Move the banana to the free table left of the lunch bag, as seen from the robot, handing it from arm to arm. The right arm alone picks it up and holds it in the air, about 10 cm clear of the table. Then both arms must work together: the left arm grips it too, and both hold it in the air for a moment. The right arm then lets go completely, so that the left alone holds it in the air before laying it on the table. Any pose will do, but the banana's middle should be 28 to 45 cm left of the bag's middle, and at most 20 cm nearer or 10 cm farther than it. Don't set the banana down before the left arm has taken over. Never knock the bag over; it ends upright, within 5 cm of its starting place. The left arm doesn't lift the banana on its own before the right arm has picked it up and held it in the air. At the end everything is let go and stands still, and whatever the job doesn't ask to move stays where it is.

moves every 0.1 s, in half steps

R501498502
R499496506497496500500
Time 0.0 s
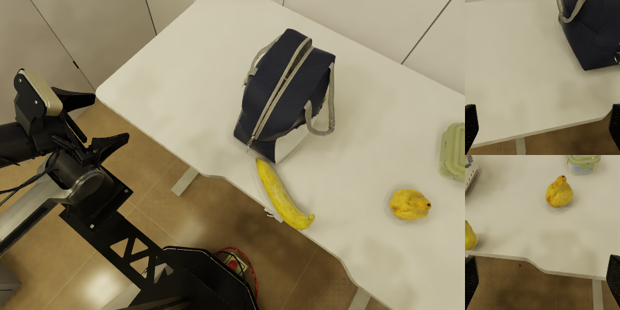C566 R556614231536551578589506455100 L446612319560551561569507428100

R500492513493492501500
R499486521488486501500
R499478531486482501500
R499470541483476501500
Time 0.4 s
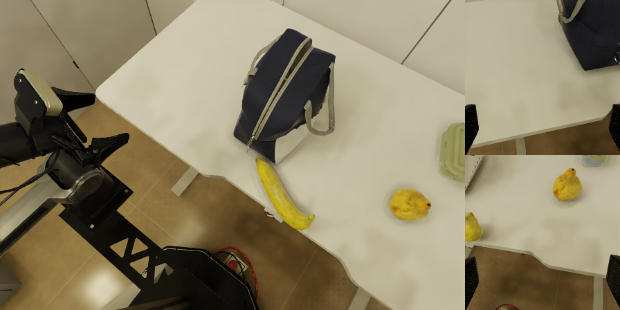C566 R555614234529558576592505461100 L446612319560551561569507428100

R501468553480474498500
R499470564478470497500
R498476575476468496500
R491482586478464497500
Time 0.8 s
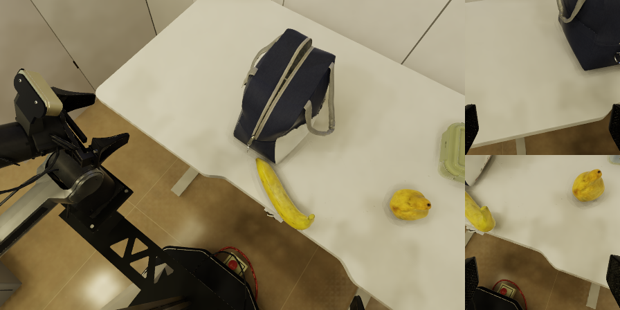C566 R554611244516570570597501477100 L446612319560551561569507428100

R484490596475462497500
R479500603473460495500
R473512608472460494500
R468524609474460493500
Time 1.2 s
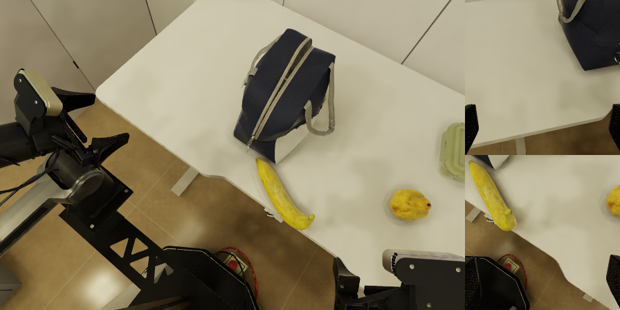C566 R550612259501581559600500499100 L446612319560551561569507428100

R459534610475460491500
R453544605475460491500
R446554600478460492500
R445562592480462490500
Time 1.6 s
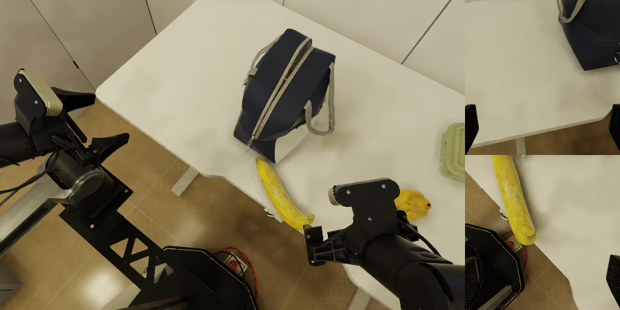C566 R542622275492590542598499522100 L446612319560551561569507428100

R443564580481464492500
R446562570484468492500
R449558558487472493500
R456552547491478495500
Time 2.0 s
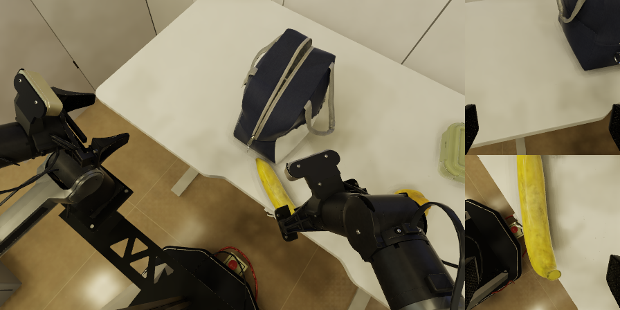C566 R534632284489594531593499536100 L446612319560551561569507428100

R466540537493482495500
R478524527498488497500
R489510519500492497500
R495502514
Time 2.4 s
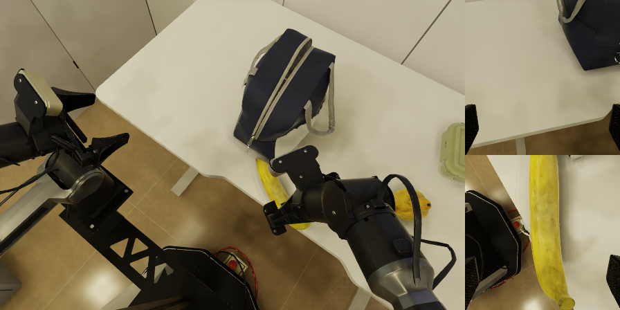C566 R529637287488596526590500543100 L446612319560551561569507428100

R499498511
R500498510
R500498510
R500498510
R500498510
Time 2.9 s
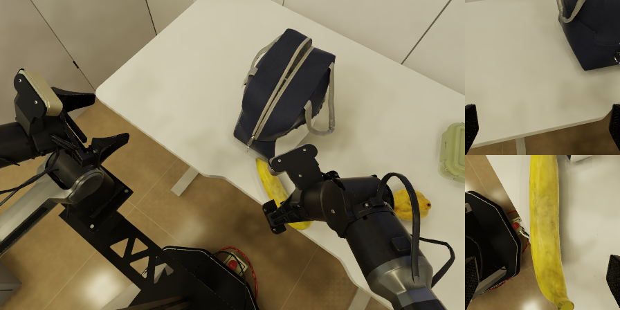C566 R529637288488596526590499544100 L446612319560551561569507428100

R501498507
hold
hold
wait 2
R499524498494500492494
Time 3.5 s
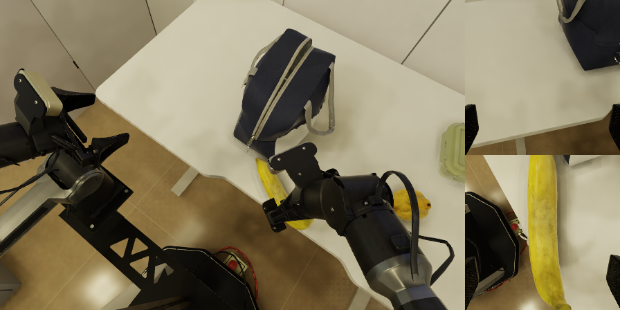C566 R529637289489596527589498545099 L446612319560551561569507428100

R496546498487502487494
R499570498481504479488
R501580502479506476488
R505582503482506476488
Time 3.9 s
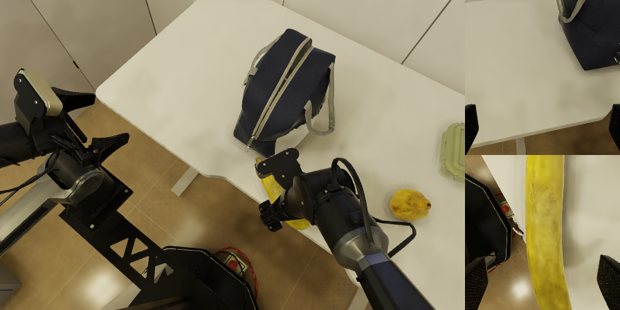C566 R528649289500599516589493546083 L446612319560551561569507428100

R508582507483506478488
R508570507489504486488
R508560507495504494488
R507540505500504497488
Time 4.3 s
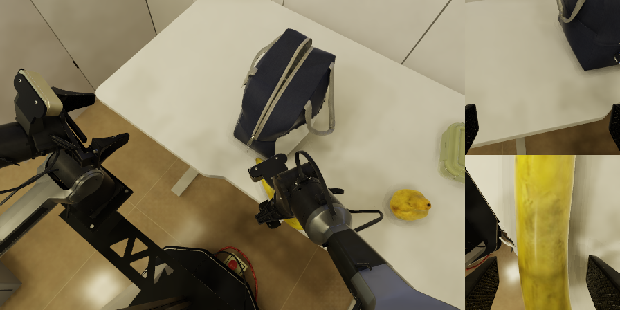C566 R529660290508599511588488546065 L446612319560551561569507428100

R506530501500504500488
R506518495499504498488
R504510492497502500488
R504506492497502500488
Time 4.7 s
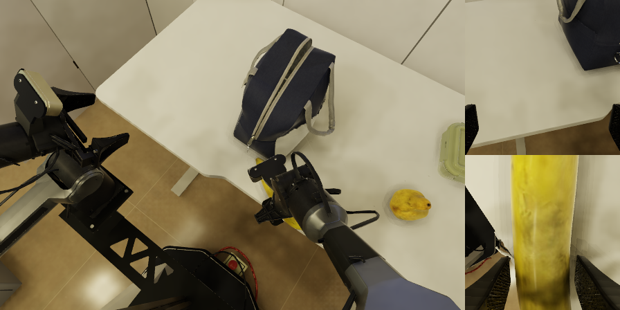C566 R529662291508599511588488546047 L446612319560551561569507428100

R505506491497504500488
R504506492497504500488 L513500500492504499494
R504504492497504500488 L527502499480508498494
R499480488500502503488 L548502496466514496488
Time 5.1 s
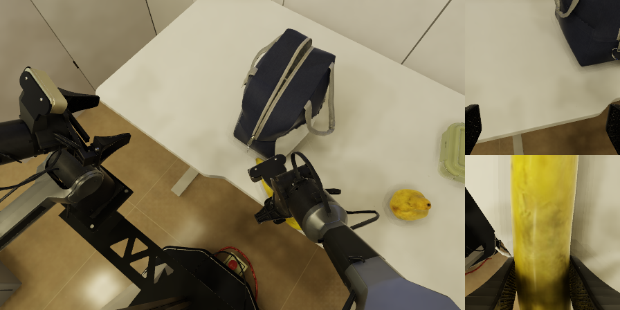C566 R529662291508599511588488545038 L447613319560556557567503426093

R493454485502502506488 L563498494457516493488
R482432474505504513494 L572492492457514490488
R474416467509504521494 L575490489458512492488
R474428467507504522494 L564490491468508492488
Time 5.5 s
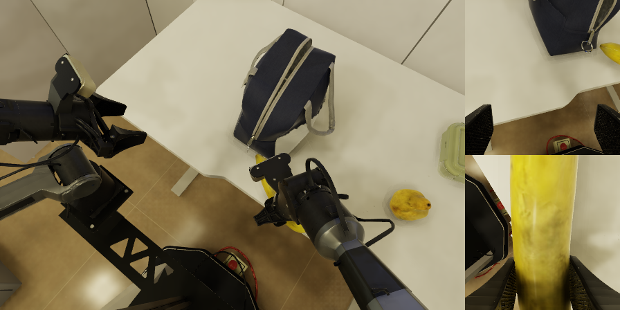C566 R527653288501599516590492543037 L457615317564567537560485422075

R472436461508504524504 L570490486467506493488
R471438457508504527500 L580490483464504496492
R468438449510508533500 L591490477462504497500
R467438447511510537500 L595492472462500497500
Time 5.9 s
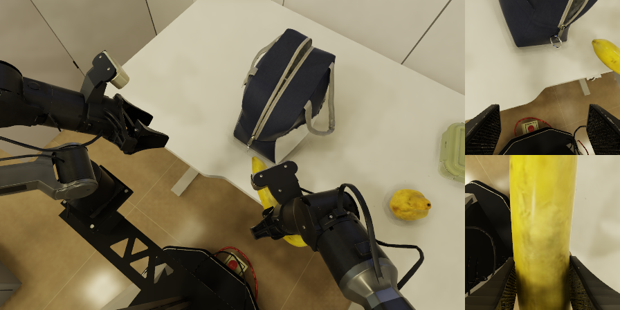C566 R522644281487597521592503540037 L468615313565574518557469424065

R468446449509514541500 L591494477469494499500
R470452455509518544500 L590496475472494499500
R474462467506522543500 L589496468473496498500
R479470476503524543500 L588498467476494498500
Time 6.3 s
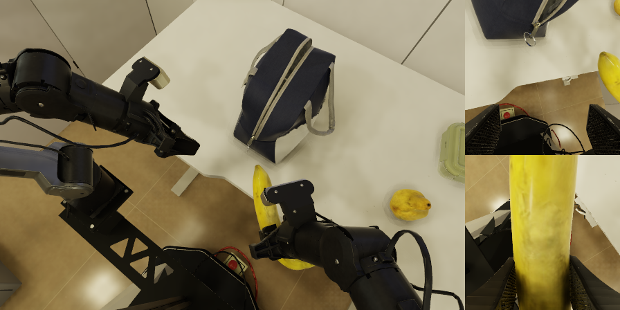C566 R518638273469592525592523530037 L482616308562578507560458431065

R483478488499526541500 L588498464478494497500
R486484498495528539500 L587498462478492497500
R488488507494528538500 L587500462480492498500
R490490513494528538500 L586500461482492496500
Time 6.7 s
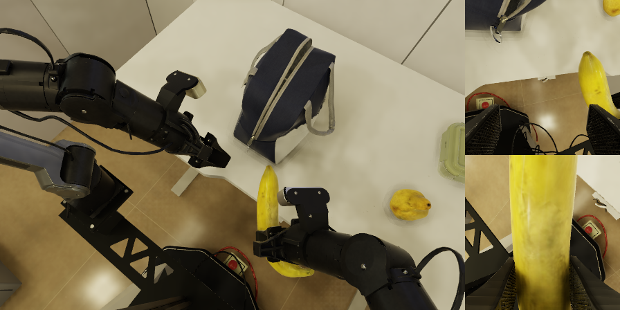C566 R516637272455585528589543514037 L494617302561580500563452439065

R492492509495518527500 L560498473488494497500
R490494510497516525500 L554498475489494496500
R489494509497516522500 L551498478492494496500
R489492509497516522500 L554498475492494496500
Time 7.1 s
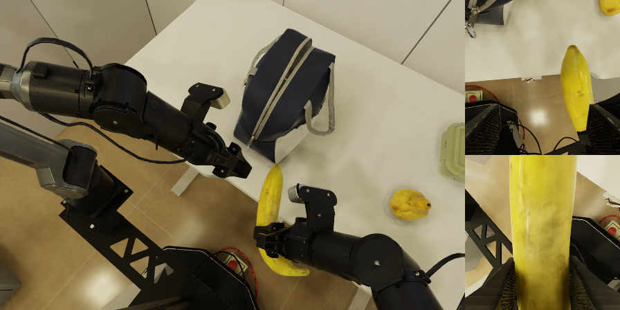C566 R515637273447579531584555504037 L502619298559580497566449444065

R492492509499512518500 L544496481493494495500
R493490511502510516500 L538496483493496495500
R492490509503510513500 L535496486495496497500
R493490508504508512500 L532496485496498495500
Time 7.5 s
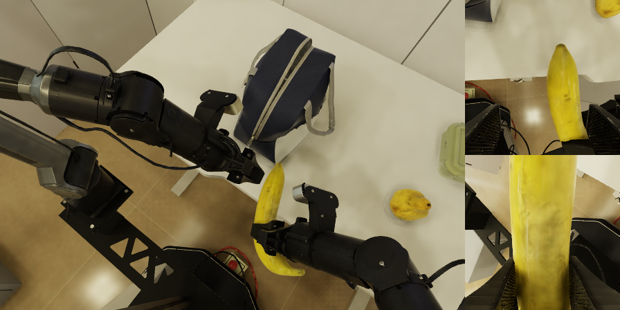C566 R514636274443575533580560499037 L506620296559580496567448448065

R495488507503508510500 L529496488496498495500
R495488507505508509500 L527494489496498495500
R495486507506508508500 L527494489496498495500
R495484507507508509500 L527494489496498495500
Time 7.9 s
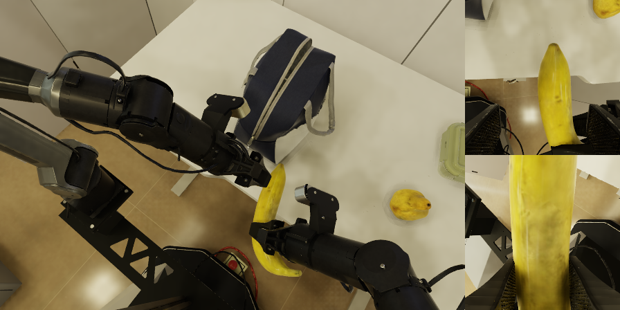C566 R513636274442573536577564495037 L509620294559580495568447450065

R494482505508506507500 L523494490
R497482505507502505500 L518494494
R498484504505502503500 L513494495
R498486504505500503500 L512494496
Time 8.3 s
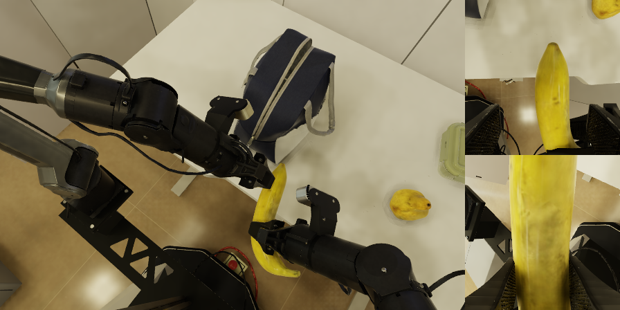C566 R513636274441572538576565494037 L511620294559580495569446451065

R498486504505500503500 L512494496
R498488504 L512494496
R500490503 L509494498
R500494503 L506496498
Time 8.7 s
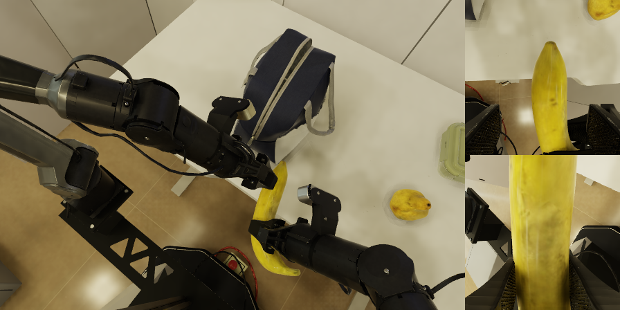C566 R513635275441570539575566495037 L512620293561579495568445451065

hold
hold
hold
hold
L510512497
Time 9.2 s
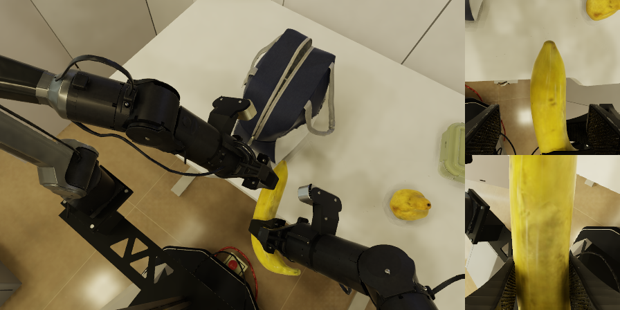C566 R513634275441570540575566496037 L512620293561579495567445451065

L522524493
L531532491
L529532492500502500500
L526528495
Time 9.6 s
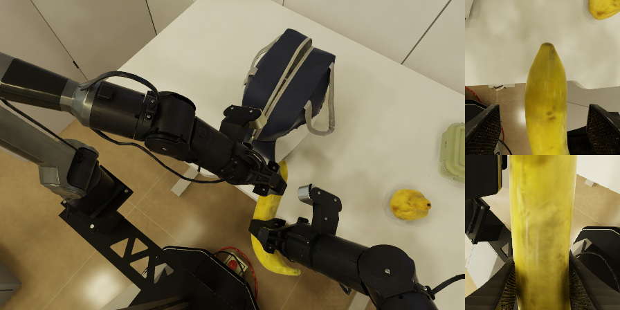C566 R513634275441570540575566496037 L517625292561579495568445451065

L518520496
L513516497500502500494
L512514499500502500494
L512514499500502500495
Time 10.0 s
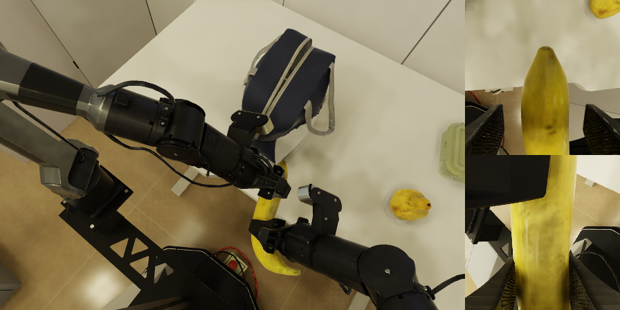C566 R513634275441570540575566496037 L519628291560580495567446450059

L512512499
L512512499500500500488
L512512499500498500494
L508510501500498500488
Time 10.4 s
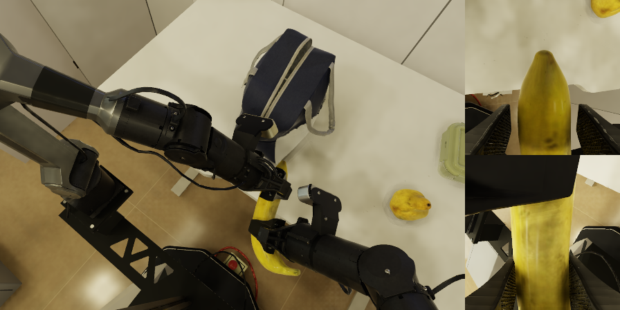C566 R513634275440570540575566496037 L521630291560580495567446449050

L504504499499498498488
L501500502499500498488
L500500500500500500488
L497502500500500500488
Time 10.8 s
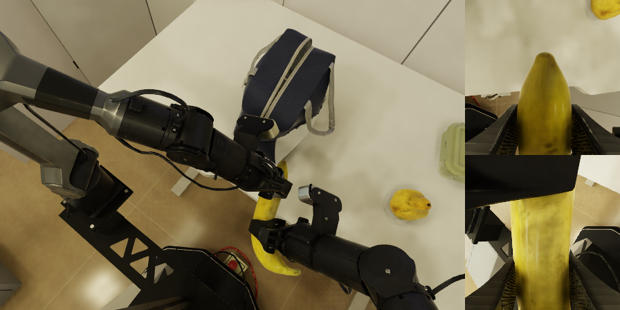C566 R513634275440570540575566495037 L522630291561579495567446450035

L497500500500500500488
L499500498498500501488
L499500498500500500488
L500500500500500500494
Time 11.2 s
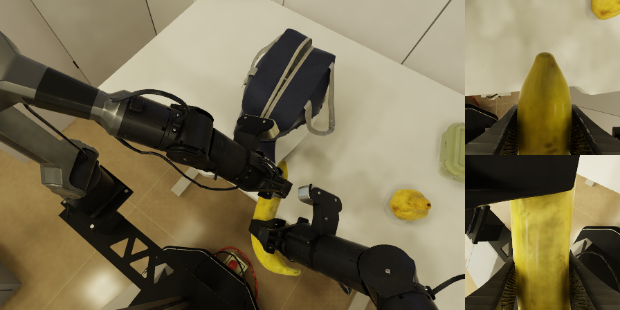C566 R513634275440570540575566495037 L522630291561579495567446450033

L498500501500500500494
L499500498500500500494
L500500500498500501504
L500500500
R500498500500500500533
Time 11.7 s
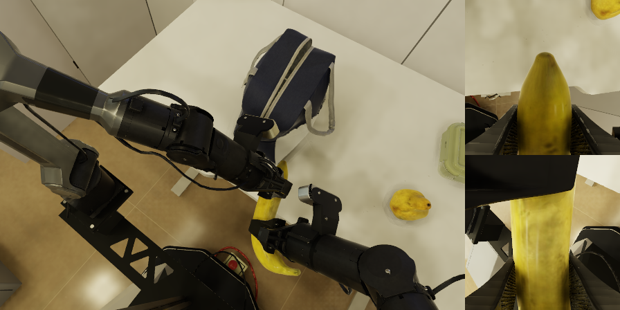C566 R513634275440570540575566496042 L522630291561579495567445450033

R502498499500500500533
R506494495500500500522
R511490491
R526474482 L488498504
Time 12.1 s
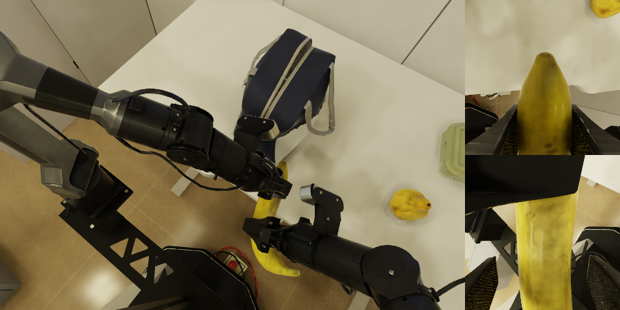C566 R513633274440569540574567496069 L522630291561579495567445450033

R540460474 L478494507500498503500
R544454468 L451490515499494508500
R543458467 L428488521498492514500
R535468473 L413494532499490518500
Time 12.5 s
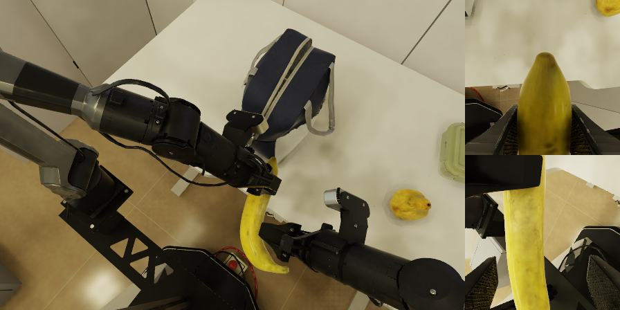C566 R520625271440569541574567497069 L515628293558581495569448451033

R530474477 L410500537499488521500
R524480482 L411510542500488523500
R520484484 L412514543501490524500
R516490488 L416520548503492526500
